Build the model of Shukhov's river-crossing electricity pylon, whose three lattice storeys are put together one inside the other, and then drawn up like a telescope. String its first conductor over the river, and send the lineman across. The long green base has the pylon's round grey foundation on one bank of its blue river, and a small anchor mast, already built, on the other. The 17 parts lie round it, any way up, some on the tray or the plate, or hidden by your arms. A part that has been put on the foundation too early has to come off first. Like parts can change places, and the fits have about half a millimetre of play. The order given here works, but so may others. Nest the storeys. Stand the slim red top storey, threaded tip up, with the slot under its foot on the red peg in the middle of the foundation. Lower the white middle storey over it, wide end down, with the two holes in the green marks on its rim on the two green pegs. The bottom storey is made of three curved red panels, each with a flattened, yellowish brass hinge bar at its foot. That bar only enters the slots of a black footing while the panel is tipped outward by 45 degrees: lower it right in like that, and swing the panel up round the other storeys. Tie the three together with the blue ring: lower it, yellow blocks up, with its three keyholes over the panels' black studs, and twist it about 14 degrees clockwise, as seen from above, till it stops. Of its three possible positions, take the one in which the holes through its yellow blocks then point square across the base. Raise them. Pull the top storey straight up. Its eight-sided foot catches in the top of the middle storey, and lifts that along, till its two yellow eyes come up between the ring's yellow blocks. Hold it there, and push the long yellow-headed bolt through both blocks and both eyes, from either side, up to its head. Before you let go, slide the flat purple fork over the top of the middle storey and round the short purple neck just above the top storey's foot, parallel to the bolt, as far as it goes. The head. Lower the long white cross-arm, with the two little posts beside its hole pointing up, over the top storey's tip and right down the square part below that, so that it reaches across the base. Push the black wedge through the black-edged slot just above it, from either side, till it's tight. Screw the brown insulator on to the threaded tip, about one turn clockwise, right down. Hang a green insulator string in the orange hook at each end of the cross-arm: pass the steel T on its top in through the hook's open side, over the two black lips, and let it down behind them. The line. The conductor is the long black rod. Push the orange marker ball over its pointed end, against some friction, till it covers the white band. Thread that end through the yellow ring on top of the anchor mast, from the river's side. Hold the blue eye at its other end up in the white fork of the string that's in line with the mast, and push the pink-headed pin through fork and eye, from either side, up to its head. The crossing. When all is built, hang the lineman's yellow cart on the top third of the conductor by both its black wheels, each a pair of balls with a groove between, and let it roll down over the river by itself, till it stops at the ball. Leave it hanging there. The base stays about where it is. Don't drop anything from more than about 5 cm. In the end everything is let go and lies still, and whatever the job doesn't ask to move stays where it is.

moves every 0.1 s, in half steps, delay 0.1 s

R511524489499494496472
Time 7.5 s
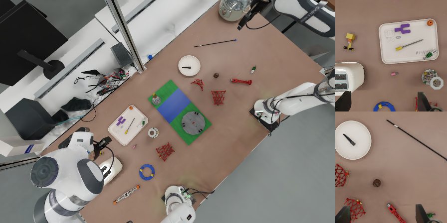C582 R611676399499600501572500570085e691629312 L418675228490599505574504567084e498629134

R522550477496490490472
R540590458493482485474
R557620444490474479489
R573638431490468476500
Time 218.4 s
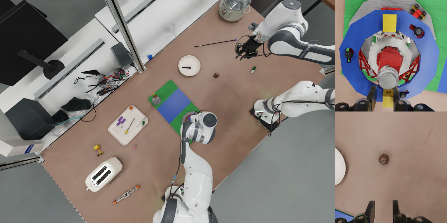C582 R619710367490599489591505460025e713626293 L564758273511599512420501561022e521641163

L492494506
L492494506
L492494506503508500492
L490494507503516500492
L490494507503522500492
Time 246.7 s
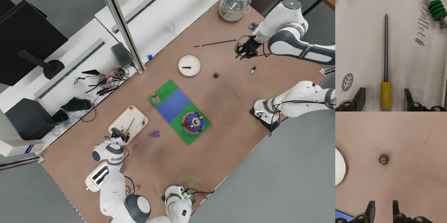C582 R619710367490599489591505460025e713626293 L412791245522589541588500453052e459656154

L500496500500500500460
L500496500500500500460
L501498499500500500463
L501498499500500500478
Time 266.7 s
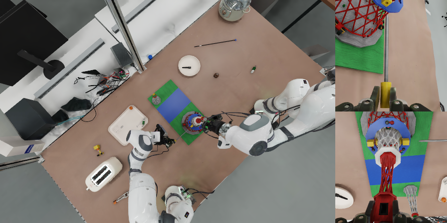C582 R555706267466586539425500434025e687629289 L512757228578562487547429447014e487637150

R506488497
R506484497
R504482496
R504480496
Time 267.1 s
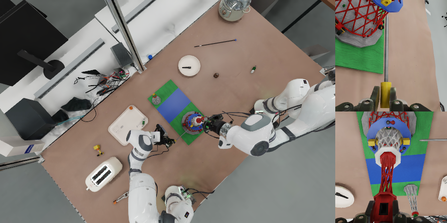C582 R556704267466586539425500434025e688628289 L512757228578562487547429447014e487637150

R501478496
R501480496
R501486496
R501492496
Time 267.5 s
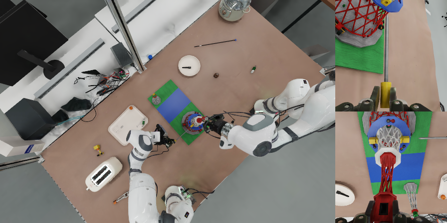C582 R556702267466586539425500434025e688628289 L512757228578562487547429447014e487637150

R501496496
R501496496
R500496497
hold
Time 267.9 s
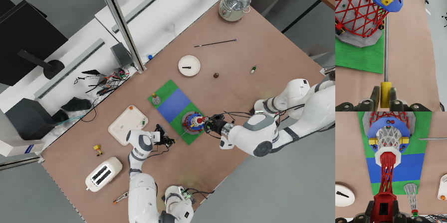C582 R556701266467586538425500434025e688628289 L512757228578562487547429447014e487637150

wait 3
L507500507
L513500513
L519498515499500501490
L520498519
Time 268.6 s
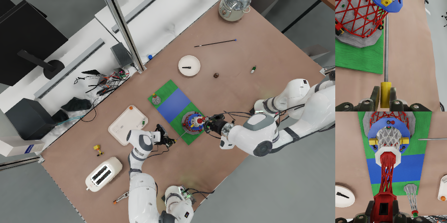C582 R556701266467587538425500434025e688628289 L513756228578562486547429447014e487637150

L520500522
L517500525
L517500528
L515500528
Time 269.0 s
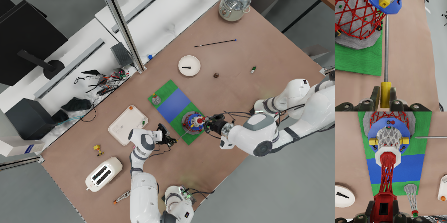C582 R556701266467587538425500434025e688628289 L516756228577562485547429447014e488637151

L512500525
L509500525
L506500523
L505498524
